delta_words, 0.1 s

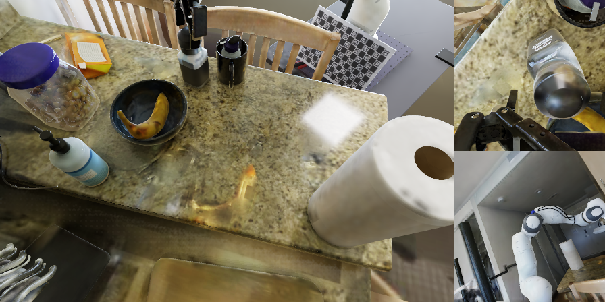R -95 399 509, -13 99 -6, 45 0 -90, 87. Camera 545, 0 89 45, 100 0 0

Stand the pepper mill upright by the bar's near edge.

R right 19 up 62 away 10 tipaway 0 open 1
